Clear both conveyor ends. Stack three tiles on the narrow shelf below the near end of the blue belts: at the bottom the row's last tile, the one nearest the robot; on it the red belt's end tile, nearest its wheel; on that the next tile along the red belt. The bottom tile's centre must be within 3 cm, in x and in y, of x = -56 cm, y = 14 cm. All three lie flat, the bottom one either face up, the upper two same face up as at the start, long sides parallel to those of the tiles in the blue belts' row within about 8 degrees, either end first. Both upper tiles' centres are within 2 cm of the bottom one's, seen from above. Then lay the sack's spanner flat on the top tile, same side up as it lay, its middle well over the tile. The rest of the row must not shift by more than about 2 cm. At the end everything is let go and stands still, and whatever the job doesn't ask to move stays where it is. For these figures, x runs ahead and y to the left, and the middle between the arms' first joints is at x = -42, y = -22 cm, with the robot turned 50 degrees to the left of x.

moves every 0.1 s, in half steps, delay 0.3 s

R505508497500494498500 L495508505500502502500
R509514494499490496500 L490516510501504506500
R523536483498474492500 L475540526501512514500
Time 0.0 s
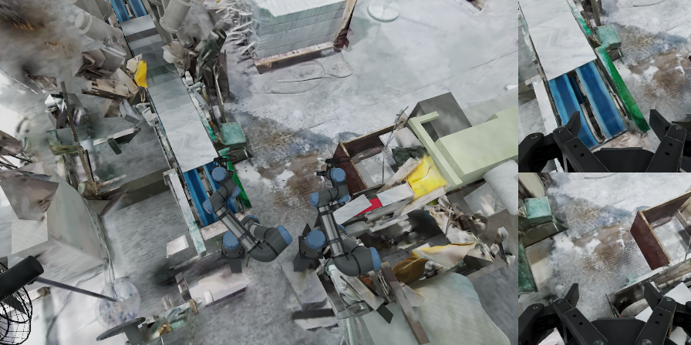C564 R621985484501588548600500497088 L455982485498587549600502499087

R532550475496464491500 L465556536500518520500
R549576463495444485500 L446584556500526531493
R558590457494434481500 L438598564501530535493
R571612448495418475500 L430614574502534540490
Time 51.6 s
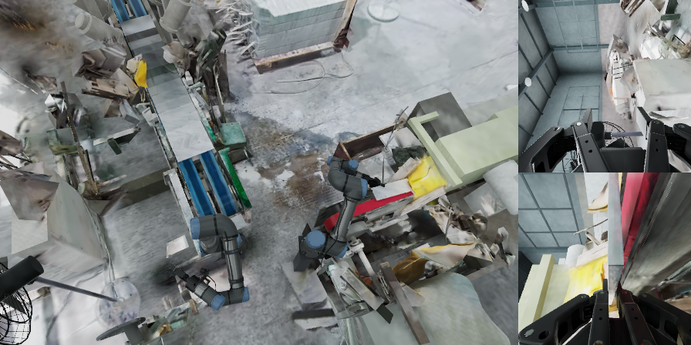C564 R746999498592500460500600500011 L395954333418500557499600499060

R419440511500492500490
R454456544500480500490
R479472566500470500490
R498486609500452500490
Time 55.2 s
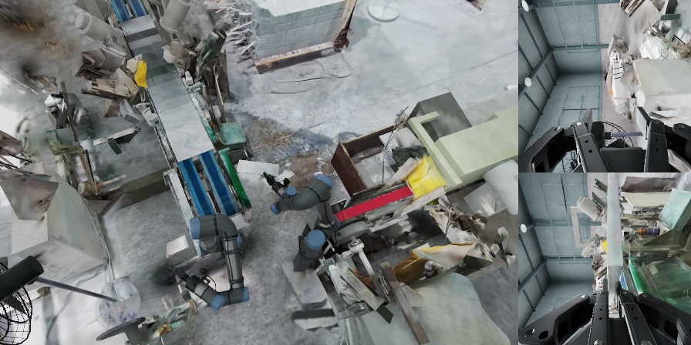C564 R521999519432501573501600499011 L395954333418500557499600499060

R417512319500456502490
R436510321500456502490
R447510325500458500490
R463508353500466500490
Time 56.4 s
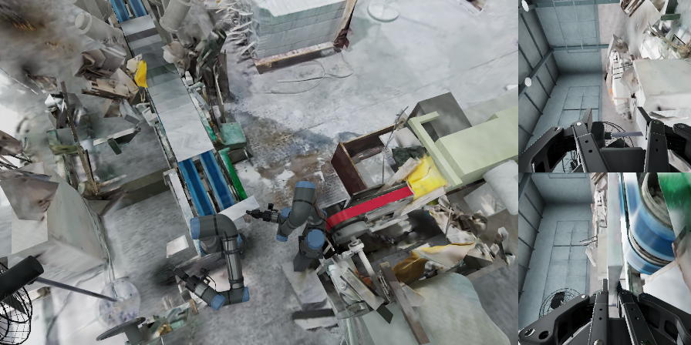C564 R491999448402500521500600500011 L395954333418500557499600499060

R476502485
R447508462500502502490
R427512446
R407518430
R406520430500502502490
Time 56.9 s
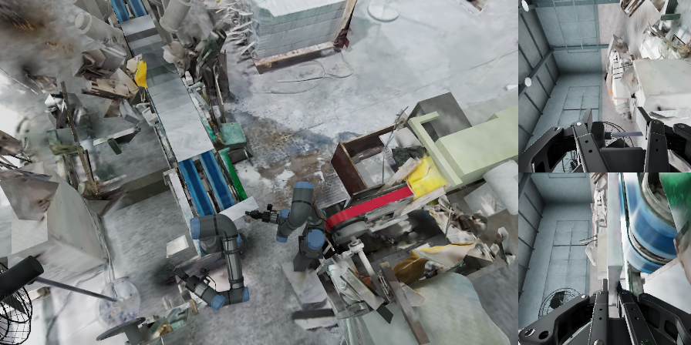C564 R489999446402500521500600500011 L395954333418500557499600499060

R425530444
R449538462501502504490
R476550483
R485556485
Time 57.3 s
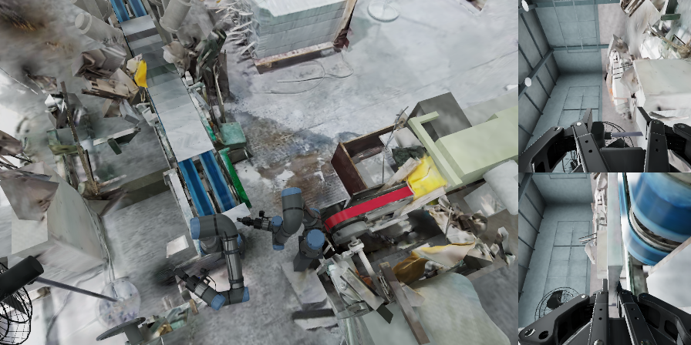C564 R473999435402499522499600500011 L395954333418500557499600499060

R495564495500500502490
R497566496501498504490
R501568496
R503566493
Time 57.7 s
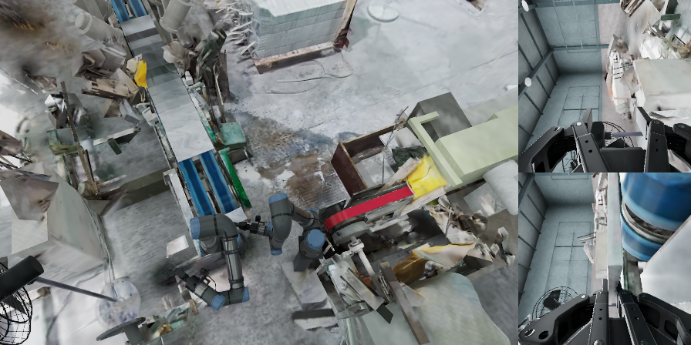C564 R469999431403498523498600500011 L395954333418500557499600499060

R509554484500500502490
R513544475
R516536468500498502490
R516536468
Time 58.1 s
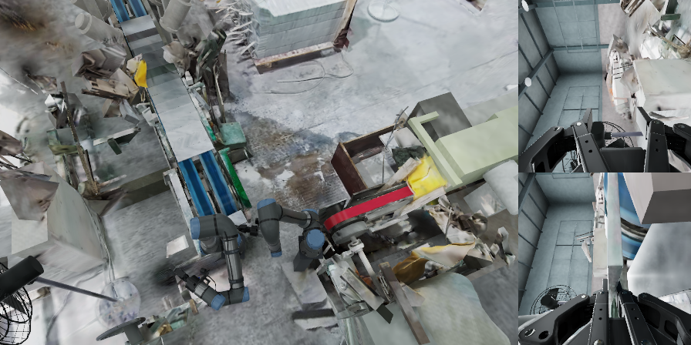C564 R469999430403496522496600501011 L395954333418500557499600499060

R510532479
R505528487
R502522498500502500490
R500520498500504498490
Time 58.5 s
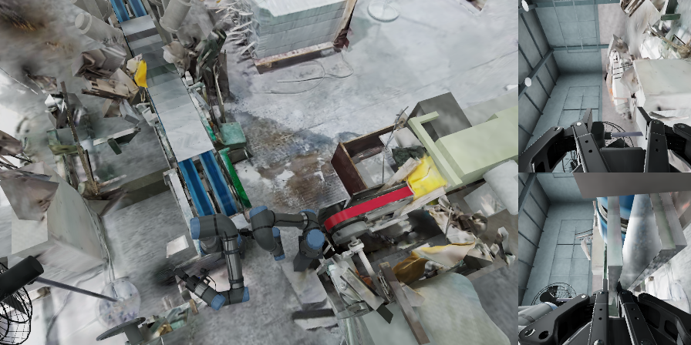C564 R472999424402496521496600501011 L395954333418500557499600499060

R500516498
R500514498
R500508498499502496514
R498506500498502492500
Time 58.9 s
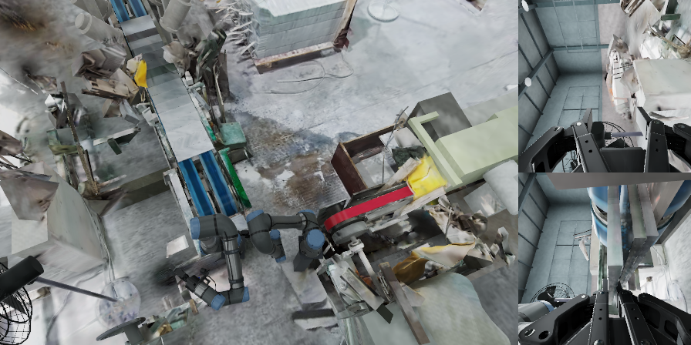C564 R472999423403496523496600501011 L395954333418500557499600499060

R498504500498500492516
R500504500499500496506
R506504491
R510504479500498500500
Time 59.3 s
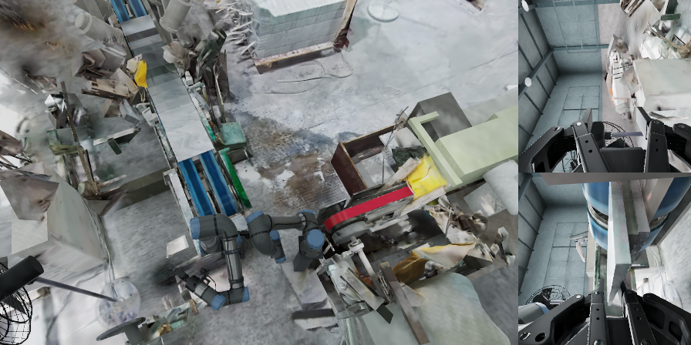C564 R472999423403499524499600500023 L395954333418500557499600499060

R515504464
R518504457500496500500
R507518466
R498532480
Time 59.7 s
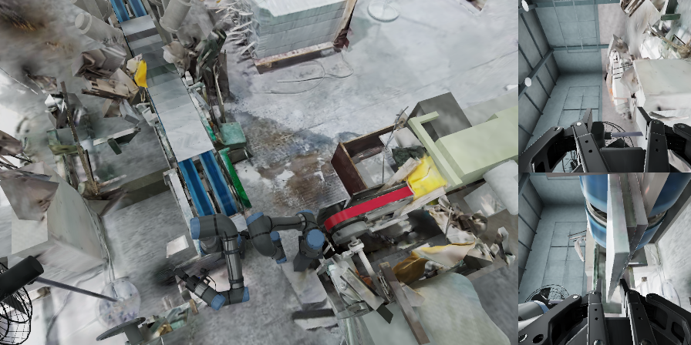C564 R473999421403500523500600500026 L395954333418500557499600499060

R481532490
R475522487
R469512488
R467506491
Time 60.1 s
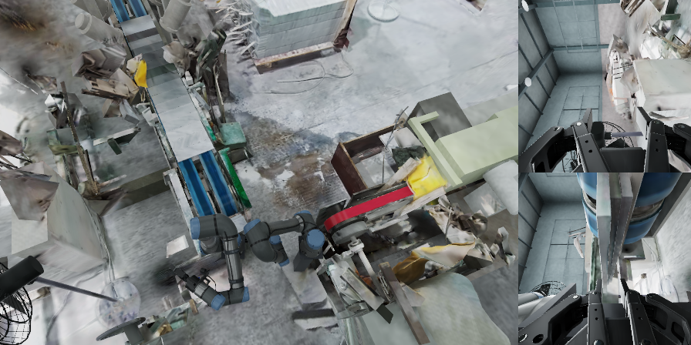C564 R473999415402500522500600500026 L395954333418500557499600499060

R475500499
R483498506
R490498510
R490496510
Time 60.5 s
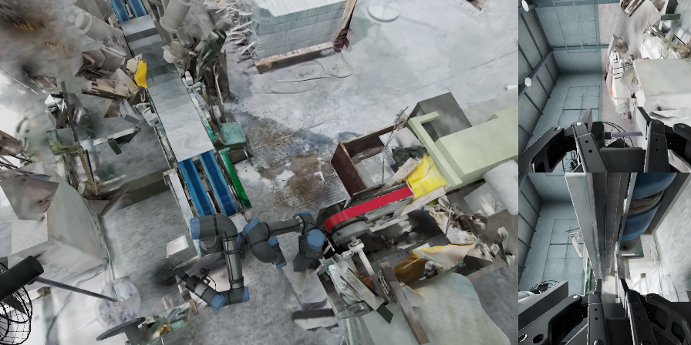C564 R467999413402500522500600500026 L395954333418500557499600499060

R488496511
R488496513
R486496513
R489496515
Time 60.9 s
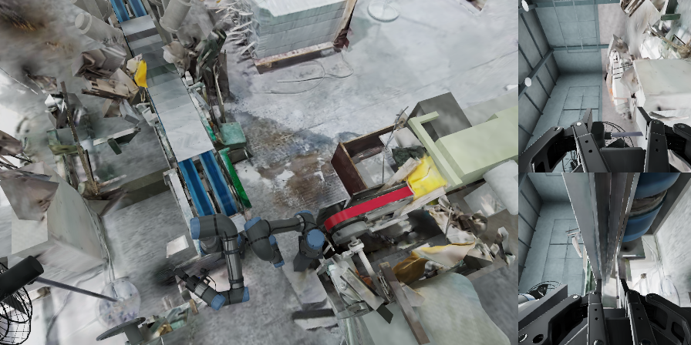C564 R466999415402500521500600500026 L395954333418500557499600499060

R487496515
R489496515
R488496513
R490498510
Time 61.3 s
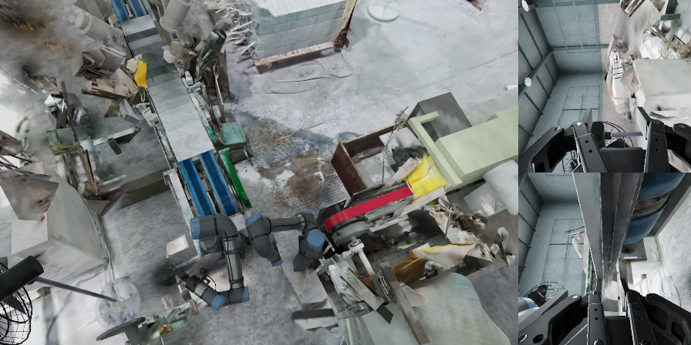C564 R464999417402500521500600500027 L395954333418500557499600499060

R493500508
R500500500
R500500500
R507498494
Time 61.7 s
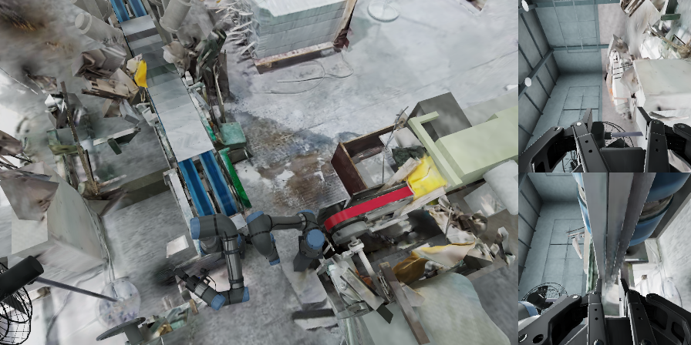C564 R462999419402500521500600500027 L395954333418500557499600499060

R504500499
hold
hold
hold
